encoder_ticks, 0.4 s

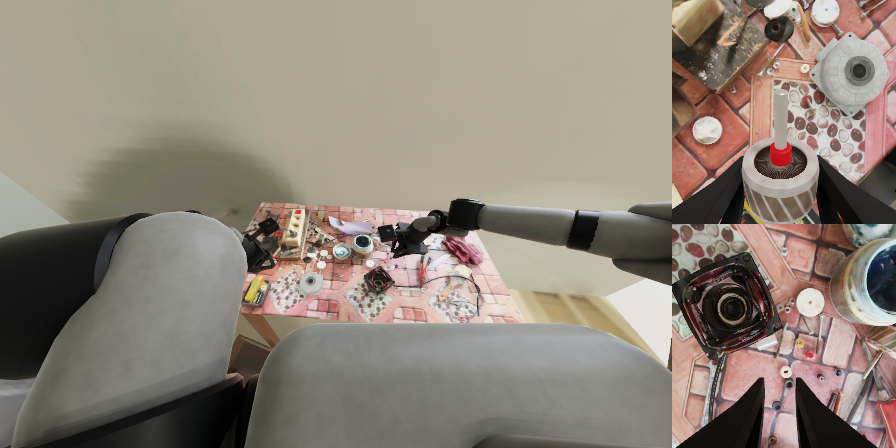R joints -47 59 -68 -112 3 23 -48, 438 -127 115, 3 34 -94, 99 14 8, 18. L joints -17 90 -36 -128 49 34 -21, 406 266 119, 25 -36 -90, -73 -68 7, 41. Torso joints 600. Base. Camera 64 60 633, 70 0 -72, 0 -100 0
1508,2717,1272,777,2079,2313,1501,18,1860,3070,1640,592,2602,2439,1807,41,600,0,0,2048

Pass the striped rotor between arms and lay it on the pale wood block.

1446,2586,1192,878,1889,2359,1371,20,1819,3016,1688,731,2586,2678,1753,0,600,0,0,2048
